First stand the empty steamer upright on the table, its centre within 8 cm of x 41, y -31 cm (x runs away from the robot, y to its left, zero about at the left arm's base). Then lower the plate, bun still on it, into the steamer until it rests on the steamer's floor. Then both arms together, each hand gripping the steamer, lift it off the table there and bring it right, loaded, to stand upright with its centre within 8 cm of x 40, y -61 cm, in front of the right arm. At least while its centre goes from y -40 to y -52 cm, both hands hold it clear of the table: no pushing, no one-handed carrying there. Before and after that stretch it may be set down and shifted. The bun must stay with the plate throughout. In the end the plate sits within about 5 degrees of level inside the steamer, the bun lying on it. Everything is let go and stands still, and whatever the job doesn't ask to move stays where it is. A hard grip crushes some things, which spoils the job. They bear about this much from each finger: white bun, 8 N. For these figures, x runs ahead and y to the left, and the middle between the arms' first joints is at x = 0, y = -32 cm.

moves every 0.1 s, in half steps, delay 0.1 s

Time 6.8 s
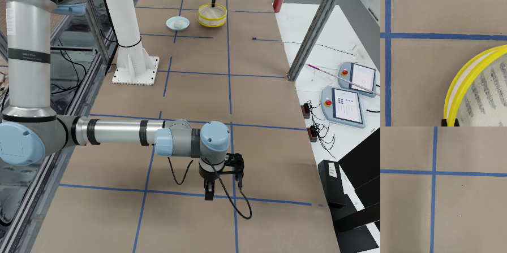C555 R516698324500600495497495400087 L538726702500600500494500400010

L470500328
L466500309
L462500295
L462500289
L461500285
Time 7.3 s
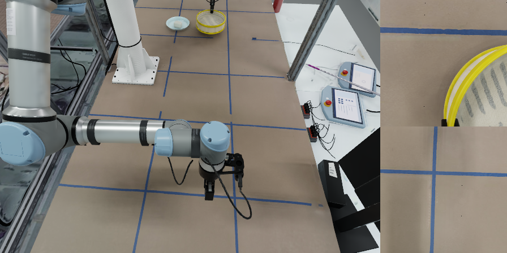C555 R516698324500600495497495400087 L534726677500600500494500400010

L461500283
L459500283
L459500283
L459500283
L459500283
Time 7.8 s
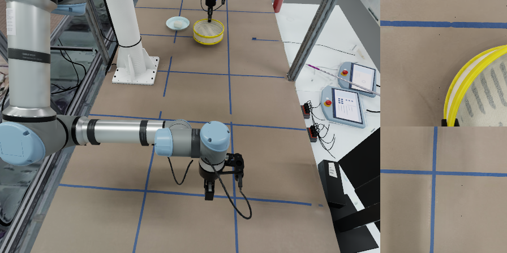C555 R516698324500600495497495400087 L528726645500600500494500400010

L459500283
L459500283
L459500283
L459500283
L459500283
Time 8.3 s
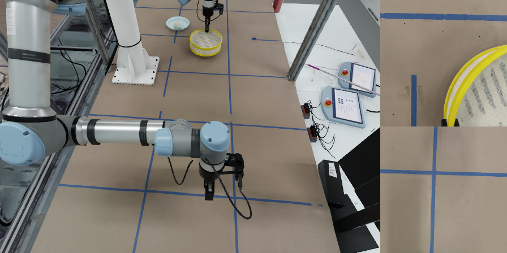C555 R516698324500600495497495400087 L523726612500600500494500400010

L459502283
L459502285
L459502287
L462508307
L465514325
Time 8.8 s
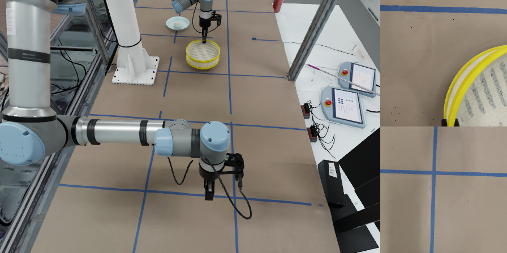C555 R516698324500600495497495400087 L517726580500600500494500400010

L472530368
L480544404
L486552439
L490556463
L494550481
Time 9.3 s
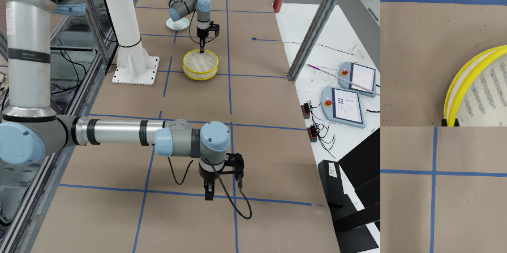C555 R516698324500600495497495400087 L514731562500600500494500400010

L497542488
L497530492
L497518494
L498510496500500500528
L498506496500500500528
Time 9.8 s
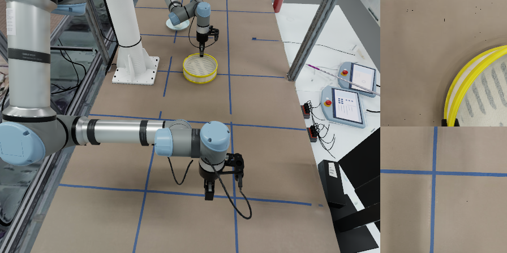C555 R516698324500600495497495400087 L514736560500600500494500400010

L498504496500500500528
L498504496500500500528
L498502498500500500521
L498502498500500500506
hold
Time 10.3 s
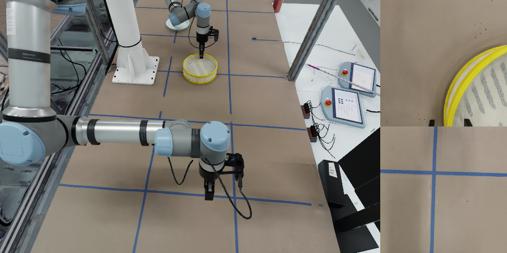C555 R516698324500600495497495400087 L513737560500600500494500400038

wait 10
L500488500
L500478500
L500448502
L501422506
L495416527496500500500
L489418545492500501500
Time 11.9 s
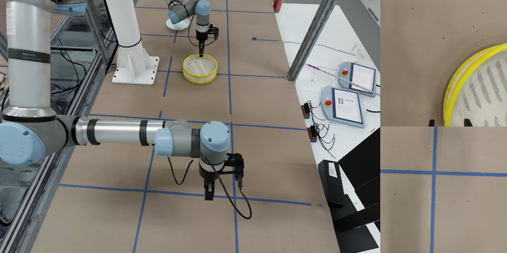C555 R516698324500600495497495400087 L513732560500600500494500400038

L475442589486500501500
L465464624482500502500
L454482660476500503500
L447492687474500501500
L443498703470500501495
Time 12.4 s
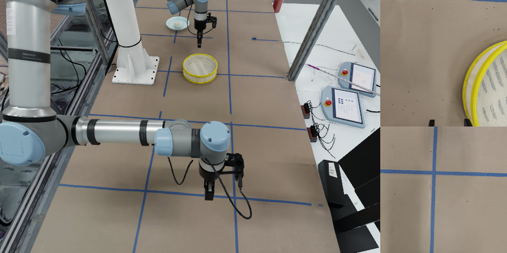C555 R516698324500600495497495400087 L509724574499600493494493400038

L438500712470500501495
L436500716468500501494
L434500718468500501490
L435500720468500501500
L435500722468500501500
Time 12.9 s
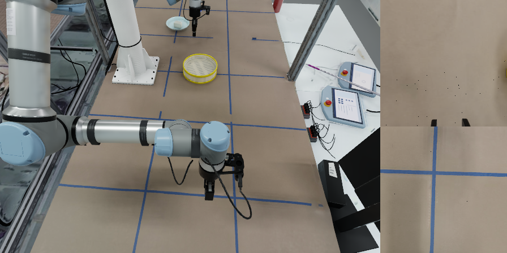C555 R516698324500600495497495400087 L500725605499597477494477403033

L435500722468500501500
L433502724468500503500
L433502724468500503500
L431502726468500503500
L431502726468500501500
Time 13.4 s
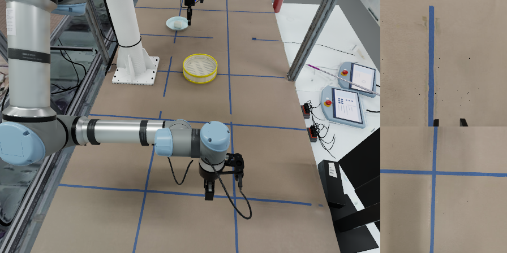C555 R516698324500600495497495400087 L491725638497592461494461408028

L431502726468500501500
L431510722468500501500
L429516721468500501500
L429530701474500503500
L431542684480500502500
